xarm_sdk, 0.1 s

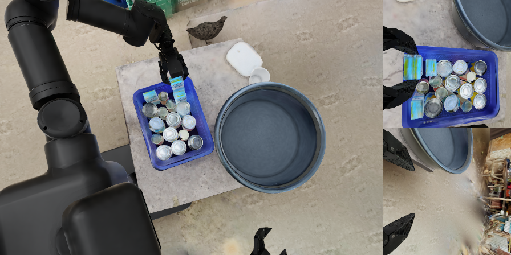R 482 -348 205, 78 19 -59, 25 -97 1, 94. L 277 405 198, 2 -34 -94, -100 -2 -1, 57. Camera 239 81 1113, 4 11 -99, 95 -30 1
right.set_servo_cartesian([482.0, -347.6, 204.8, 179.0, -53.5, 15.1])
right.set_gripper_position(849)
left.set_servo_cartesian([277.3, 405.5, 197.6, -179.4, -19.8, -88.9])
left.set_gripper_position(508)

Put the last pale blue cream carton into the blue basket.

right.set_gripper_position(850)
left.set_servo_cartesian([275.8, 404.0, 166.1, -179.8, -19.8, -89.0])
left.set_gripper_position(135)
